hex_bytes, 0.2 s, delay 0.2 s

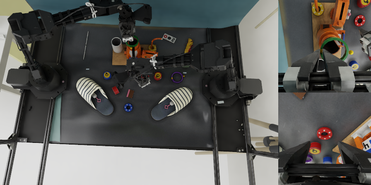R 25 882 307, 24 96 13, -47 0 88, 62. L -27 772 479, 23 97 -2, 0 -2 -100, 4. Camera 943, 1 97 23, 100 -1 0

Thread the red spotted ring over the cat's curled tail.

800800800800800800095800800800804807800FFF
